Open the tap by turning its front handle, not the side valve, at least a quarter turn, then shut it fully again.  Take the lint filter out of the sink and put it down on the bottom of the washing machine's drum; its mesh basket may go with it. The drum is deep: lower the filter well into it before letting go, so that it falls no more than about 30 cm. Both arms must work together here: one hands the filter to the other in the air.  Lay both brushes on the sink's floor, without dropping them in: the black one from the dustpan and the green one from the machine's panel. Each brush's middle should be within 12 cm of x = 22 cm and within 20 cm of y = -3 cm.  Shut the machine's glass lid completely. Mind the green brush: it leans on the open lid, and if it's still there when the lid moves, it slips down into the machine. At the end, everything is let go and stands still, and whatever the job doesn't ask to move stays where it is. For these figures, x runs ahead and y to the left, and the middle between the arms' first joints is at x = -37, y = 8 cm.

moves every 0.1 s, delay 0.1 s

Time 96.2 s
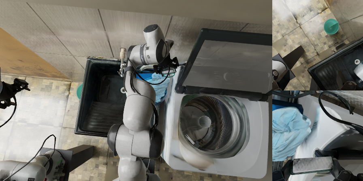C577 R551747332539586468591467524077e499668239 L363702288500600500562499579087e351647170

R497488490497501500490
R497489491
R497491494
R498494497
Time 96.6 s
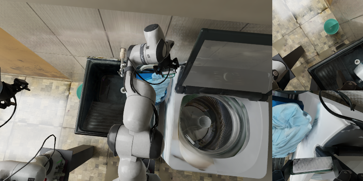C577 R551745330538586465592468524077e499667239 L363702288500600500562499579087e351647170

R500498499
hold
R503501500
R503501500
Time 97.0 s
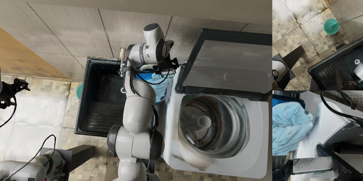C577 R550744330538586465592469524077e499666238 L363702288500600500562499579087e351647170

R503501500
R502502500
R501502500
R501502500
